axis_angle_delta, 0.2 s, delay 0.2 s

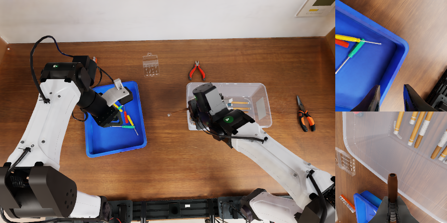R 337 -76 138, 55 21 -81, -77 -23 -59, 7. L 281 183 182, -12 -36 -92, -74 -58 33, 24. Camera 67 30 794, 37 -2 -93, -3 -100 1

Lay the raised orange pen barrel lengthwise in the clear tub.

right position: 2.4 -4.0 0.9; rotation: 0.11 0.70 -0.70 11.7; gripper: 0.0
left position: -0.2 0.5 -0.1; rotation: 0.99 0.05 -0.09 0.8; gripper: 2.4
